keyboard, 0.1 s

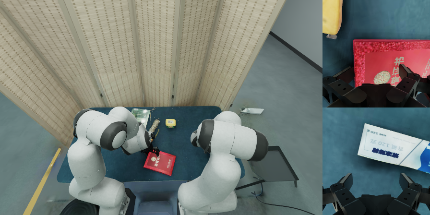R 359 1025 482, 8 100 1, 26 -1 -97, 85. L -64 1064 420, 29 92 -26, 92 -34 -20, 85. Camera 1077, 0 76 65, 100 0 0

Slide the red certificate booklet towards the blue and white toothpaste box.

R> a1 f1 w1 e1 x1
